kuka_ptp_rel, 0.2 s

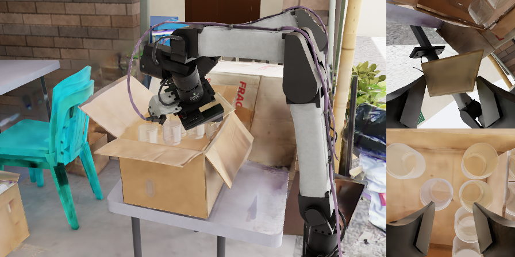R joints 7 99 80 -28 1 5, 448 -175 244, 67 6 -74, 4 -100 -4, 57. L joints -12 101 100 -80 38 -52, 294 38 333, 0 -62 -78, 60 -63 50, 76. Camera 72 996 693, 25 -89 -39, -96 -27 -1

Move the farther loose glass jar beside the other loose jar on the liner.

R: PTP_REL {A1 2.77, A2 6.39, A3 8.72, A4 -4.52, A5 1.50, A6 2.31}
R: GRIP(71.6)
L: GRIP(69.9)
